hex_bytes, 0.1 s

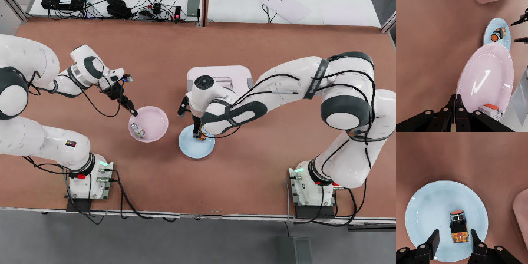R 20 1024 459, -5 100 -8, 30 9 95, 51. L -284 979 521, 50 77 -39, 61 -64 -48, 4. Camera 1118, 2 92 40, 100 -2 0

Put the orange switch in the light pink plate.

7E58048127E57EB7C65E1800800800800800800FEE
